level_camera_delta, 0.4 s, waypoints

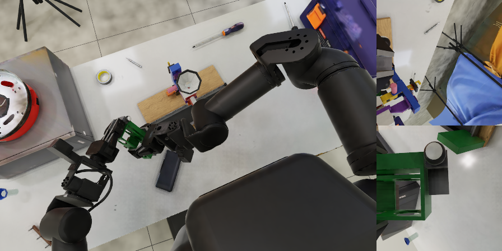R -179 738 87, -78 63 0, -28 -35 -90, 80. L -226 669 131, 28 35 90, 76 -65 2, 18. Camera 893, 0 98 19, 100 0 0

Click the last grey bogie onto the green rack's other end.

R508501496500499499504 L499498500501500500482
